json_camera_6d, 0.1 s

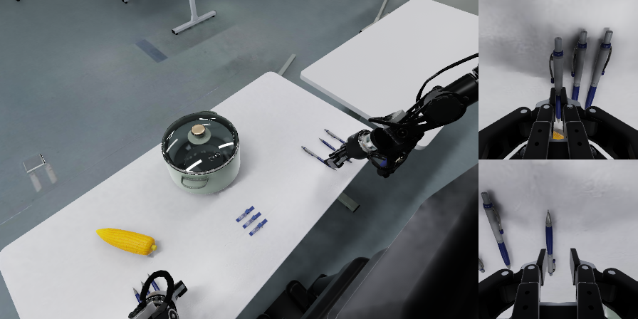R 302 -1 815, -30 29 91, -69 59 -42, 30. L -190 343 605, -22 32 92, -76 53 -37, 8. Camera 725, 0 -56 -83
{"right": {"position": [0.302, -0.001, 0.815], "rotation": [0.660, 0.751, -0.018, -0.688, 0.594, -0.418], "gripper": 0.030}, "left": {"position": [-0.190, 0.343, 0.605], "rotation": [0.608, 0.784, -0.122, -0.762, 0.534, -0.365], "gripper": 0.008}}

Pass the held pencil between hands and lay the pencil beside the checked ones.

{"right": {"position": [0.312, 0.000, 0.830], "rotation": [0.644, 0.765, -0.026, -0.707, 0.581, -0.403], "gripper": 0.030}, "left": {"position": [-0.190, 0.351, 0.617], "rotation": [0.617, 0.778, -0.122, -0.755, 0.541, -0.370], "gripper": 0.000}}
